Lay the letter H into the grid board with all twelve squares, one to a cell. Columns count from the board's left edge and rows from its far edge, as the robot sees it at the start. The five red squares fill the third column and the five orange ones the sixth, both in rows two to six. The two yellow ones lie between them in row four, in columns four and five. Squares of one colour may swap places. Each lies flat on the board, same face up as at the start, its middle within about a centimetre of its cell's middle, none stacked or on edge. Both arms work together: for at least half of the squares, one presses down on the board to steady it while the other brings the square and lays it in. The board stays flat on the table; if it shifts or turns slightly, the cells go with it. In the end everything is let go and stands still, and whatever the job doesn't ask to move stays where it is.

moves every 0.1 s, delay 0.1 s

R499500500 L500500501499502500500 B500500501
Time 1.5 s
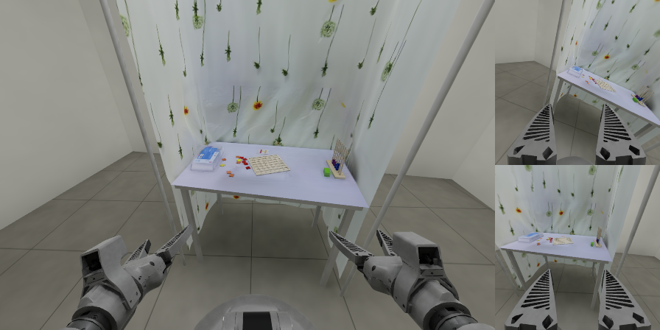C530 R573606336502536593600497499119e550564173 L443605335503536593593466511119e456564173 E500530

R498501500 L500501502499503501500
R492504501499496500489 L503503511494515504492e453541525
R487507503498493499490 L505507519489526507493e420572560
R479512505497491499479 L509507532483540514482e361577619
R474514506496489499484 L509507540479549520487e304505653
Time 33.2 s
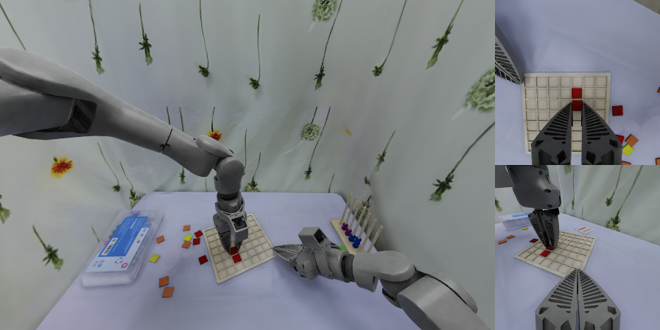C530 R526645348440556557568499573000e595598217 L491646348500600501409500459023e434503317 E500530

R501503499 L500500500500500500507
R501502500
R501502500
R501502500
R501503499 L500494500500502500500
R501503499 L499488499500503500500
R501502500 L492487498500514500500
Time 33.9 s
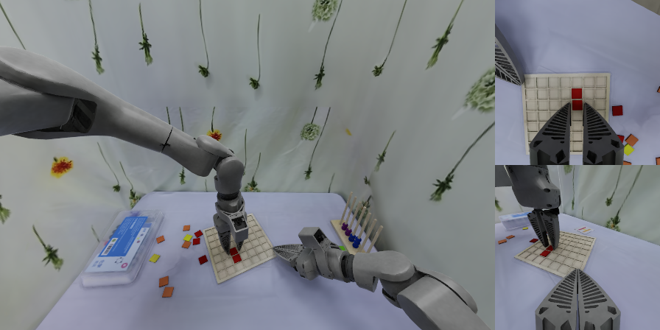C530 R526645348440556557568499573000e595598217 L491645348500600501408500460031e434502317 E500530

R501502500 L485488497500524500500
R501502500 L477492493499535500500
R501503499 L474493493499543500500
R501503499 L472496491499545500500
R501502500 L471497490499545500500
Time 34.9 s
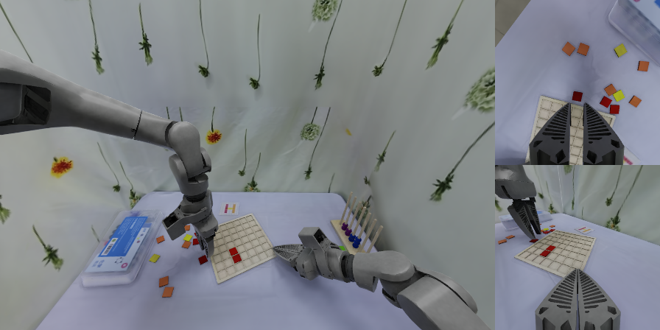C530 R526645348440556557568499573000e595598217 L468642343500600502439499580031e422498311 E500530

R501502500 L494510492498509500500
R501503499 L498507496499503500500e503499501
R501503499 L500506498e505497502
R501502500 L503502501
R501502500 L503500502
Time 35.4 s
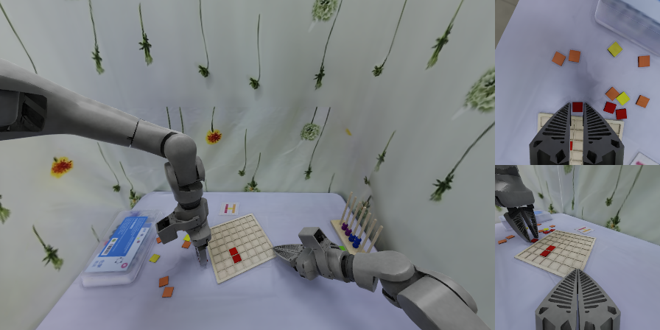C530 R526645348440556557569499573000e595598217 L465646339500600500450500587031e420500311 E500530

R501502500
R501503499
R501503499
R501502500
R501502500
R501502499
R501503499
R501502500
R501502500
R501502500
R501503499
R501503499 L500501500
R501502500 L499502500
R501502500 L499503500
R501502499 L500503499
R501503499 L500503500
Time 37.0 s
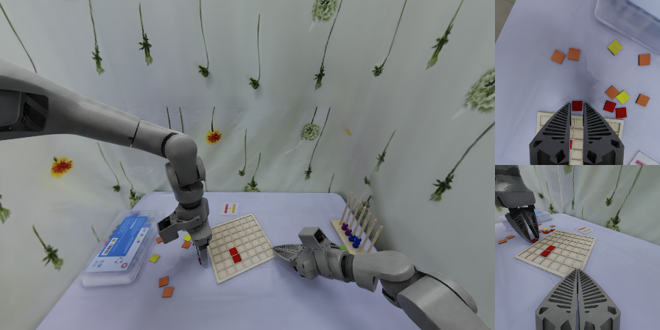C530 R526645348440556557569499573000e595598217 L465646340500600500450500587031e421500311 E500530

R501502500 L499502500
R501502500 L499502500500501500489
R501502500 L499501501500501500489
R501503499 L500501500500500500494
R501503499
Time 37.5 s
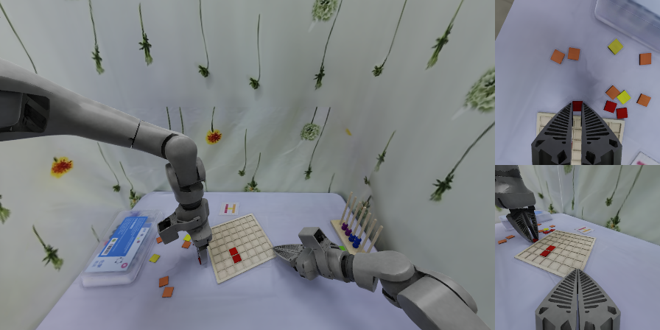C530 R526645348440556557569499573000e595598217 L465647340500600500451500587021e421500311 E500530

R501502500
R501502500
R501502499 L500493500500499500500
R501503499 L501485501500497500500
R501502500 L507483505500486500500
R501502500 L512484510501477500500e512489502
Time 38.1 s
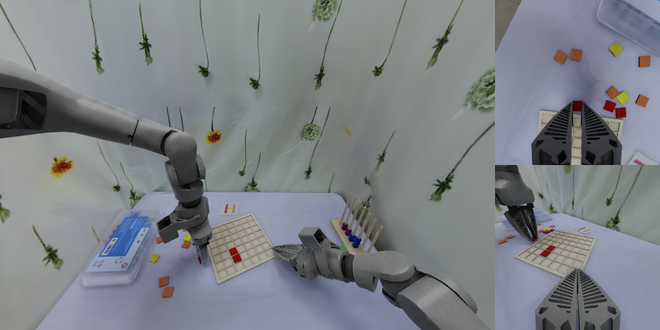C530 R526645348440556557569499573000e595598217 L466643339501600499443501582021e422499311 E500530

R501502500 L518490517501466500500e518491505
R501503499 L522493521502458501500
R501503499 L524496523502454501500
R501502500 L524498522501453501500
R501502500 L524500521501454501500
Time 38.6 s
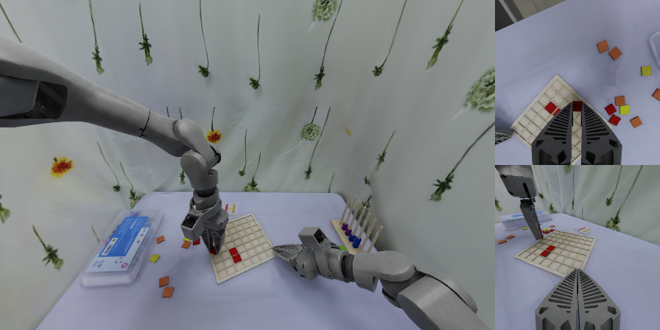C530 R526645348440556557569499573000e595598217 L477640346501600499405501530021e428497313 E500530

R501502499 L524502519501455501500
R501503499 L521505515501462501500
R501502500 L517507512501470500500
R501502500 L511509507501481500500
R501502500 L507509504500490500500
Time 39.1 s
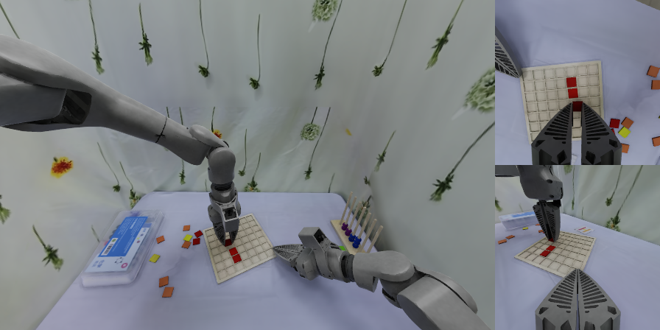C530 R526645348440556557569499573000e595598217 L486642354500600501407500464021e434500316 E500530

R501503499 L505507501500496500500
R501503499 L504505501
R501502500 L503502500
R501502500 L503501500
R501502499 L503500501
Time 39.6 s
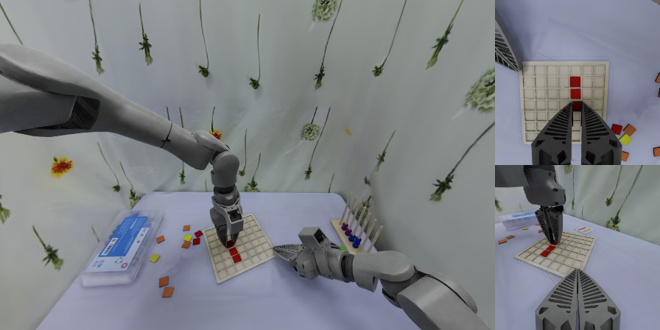C530 R526645348440556557569499573000e595598217 L487645354499600500409500458021e435502318 E500530

R501503499 L503500501
R501502500 L503499501
R501502500 L503499501
R501502500 L502499501
R501503499 L502499501
R501503499
R501502500
R501502500
R501502499
R501503499
R501502500 L501501501
R501502500 L502503501
R501502500 L501503500
R501503499
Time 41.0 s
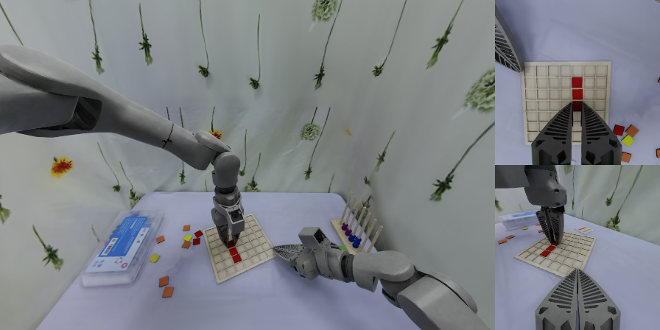C530 R526645348440556557569499573000e595598217 L488646354500600501409500459021e436502318 E500530

R501503499 L500501500500500500512
R501502499 L500500500500500500512
R501502500 L499500500500500500508
R501502500
R501502500
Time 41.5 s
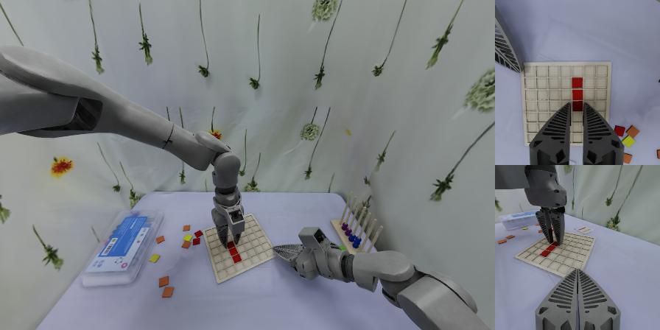C530 R526645348440556557569499573000e595598217 L488646354500600501409500459031e436502318 E500530

R501503499
R501503499
R501502500 L498494501
R501502500 L496489502
R501502499 L485487506500503500500
R501503499 L475488510499506500500
R501502500 L458493517499507500500
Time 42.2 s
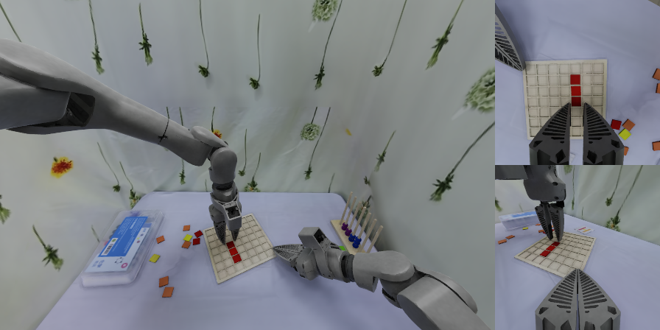C530 R526645348440556557569499573000e595598217 L485642356500600501408500461031e433501316 E500530

R501502500 L449496521500508500500
R501502500 L446498521500508500500
R501503499 L448498521500508500500
R501503499 L446500521499509500500
R501502499 L446502520499509500500
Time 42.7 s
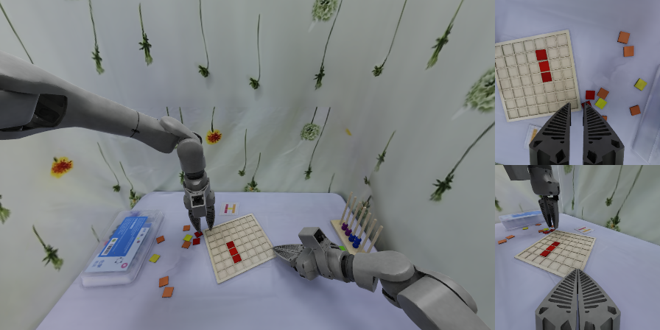C530 R526645348440556557569499573000e595598217 L458640369500600502403500478031e425502314 E500530

R501502500 L454507515499507500500
R501502500 L463511510499505500500
R501502500 L478512505498503500500
R501503499 L489511502499502499500
R501503499 L497509500
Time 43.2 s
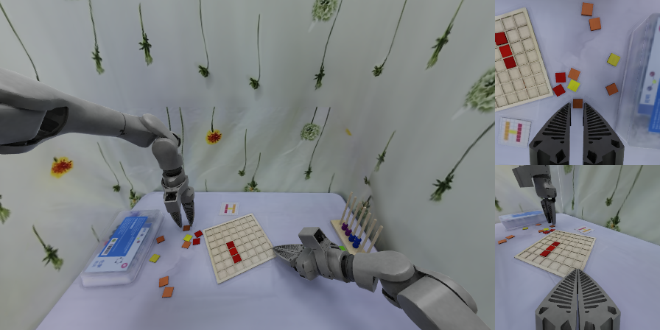C530 R526645348440556557569499573000e595598217 L442644375500600501401500486031e424507315 E500530

R501502500 L500507497
R501502500 L500503498
R501502499
R501503499
R501502500
R501502500
R501502499
R501503499
R501502500
R501502500
R501502499
R501503499
R501502500
R501502500
R501502499 L501502500
R501503499 L501504499
R501502500 L501504500
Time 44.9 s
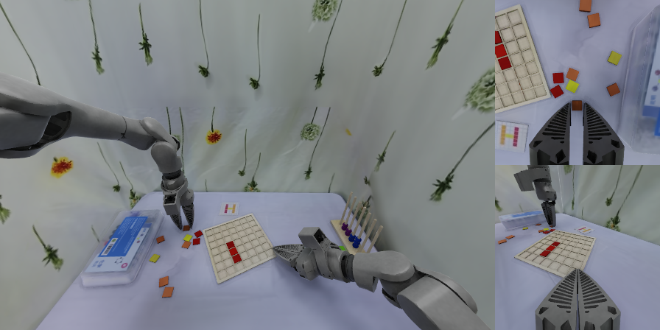C530 R526645348440556557569499573000e595598217 L442646374501600501401501487031e424509315 E500530

R501502500 L501503501
R501502500 L500502501
R501503499 L500501502
R501503499 L501501502500500501489
R501502499 L501501501500500501489
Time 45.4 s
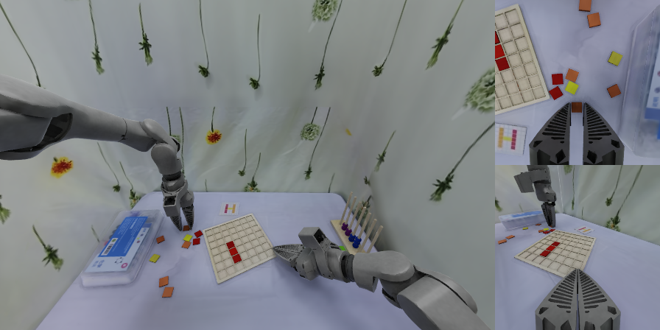C530 R526645348440556557569499573000e595598217 L442647374501600500401501487029e424510316 E500530

R501502500 L500501501500500500494
R501502500
R501502500
R501503499
R501503499 L502493500
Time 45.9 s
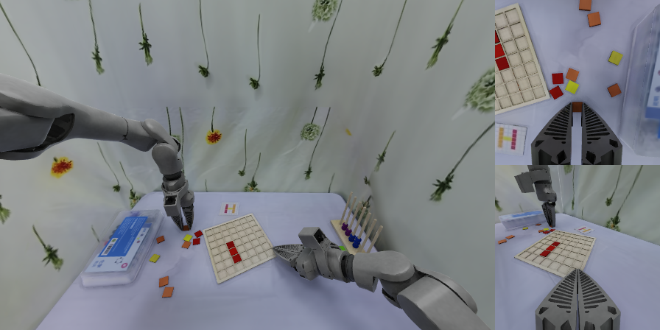C530 R526645348440556557569499573000e595598217 L442647374500600500401500487022e425509316 E500530

R501502499 L504485499
R501502500 L517482495500498500500
R501502500 L528485492500496500500
R501502500 L541490487500495501500
R501503499 L549494484501494501500
